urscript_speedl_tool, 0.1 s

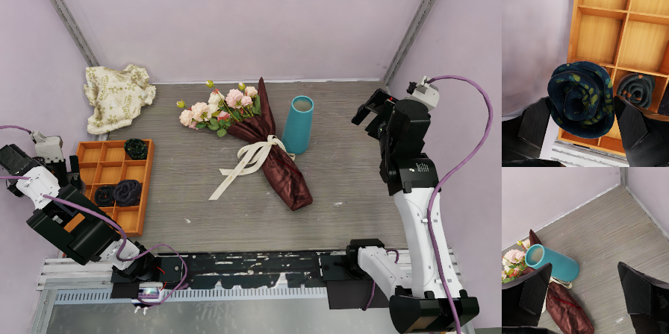R 313 610 496, 21 28 94, 90 32 -30, 86. L -574 829 414, -24 79 56, 97 15 20, 76. Camera 953, -1 87 49, 100 1 0

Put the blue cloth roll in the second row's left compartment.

speedl(in_tool([0.000, 0.000, 0.000, 0.00, 0.00, 0.00]), a=5) # right
rq_move(0) # right
speedl(in_tool([-0.018, 0.001, 0.010, 0.00, 0.00, 0.00]), a=5) # left
rq_move(149) # left
